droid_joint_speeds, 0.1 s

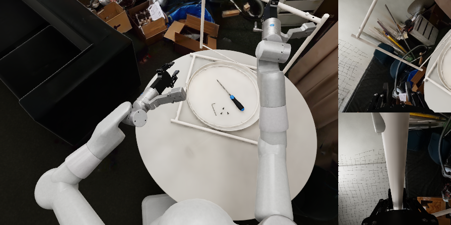R joints 75 22 -19 -56 107 -17 -42, 770 -393 553, 95 -30 -7, -7 2 -100, 16. L joints -72 36 69 -96 -24 22 -3, 609 -21 405, 77 -63 -10, -46 -43 -78, 34. Camera 128 49 1113, 39 -4 -92, -11 -99 0

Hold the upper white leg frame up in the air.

[-0.12, 0.00, -0.04, -0.51, 0.04, -0.02, -0.44, 1.00, -0.22, -0.08, 0.10, 0.16, 0.27, -0.18, -0.08, 0.51]
